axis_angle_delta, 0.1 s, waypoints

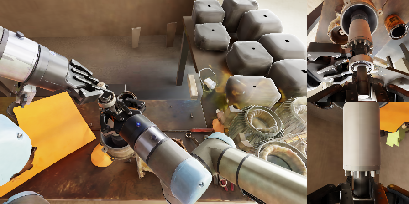R 331 172 418, 72 68 -17, -69 73 0, 30. L 331 173 477, 29 -56 -77, 88 47 -1, 21. Camera 42 38 815, 60 1 -80, 2 -100 0

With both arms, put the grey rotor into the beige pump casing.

right position: 0.1 -2.0 0.9; rotation: 0.55 -0.79 0.28 1.2; gripper: 0.0
left position: 0.2 -1.9 0.6; rotation: -0.80 -0.46 0.38 0.7; gripper: 0.0
